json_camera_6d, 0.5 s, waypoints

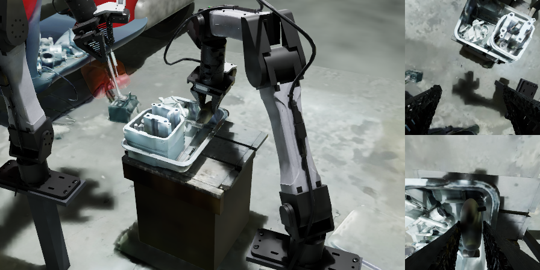R 16 -71 1258, -5 74 67, 90 33 -29, 34. L -235 -208 1217, 37 77 52, -2 57 -82, 93. Camera 751, 0 -82 -58
{"right": {"position": [0.016, -0.071, 1.258], "rotation": [0.437, -0.589, 0.680, 0.898, 0.331, -0.291], "gripper": 0.034}, "left": {"position": [-0.235, -0.208, 1.217], "rotation": [0.928, -0.293, -0.231, -0.023, 0.573, -0.819], "gripper": 0.093}}

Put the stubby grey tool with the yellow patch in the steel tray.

{"right": {"position": [0.011, -0.065, 1.258], "rotation": [0.427, -0.580, 0.694, 0.904, 0.292, -0.313], "gripper": 0.000}, "left": {"position": [-0.235, -0.209, 1.217], "rotation": [0.928, -0.292, -0.232, -0.024, 0.574, -0.819], "gripper": 0.094}}
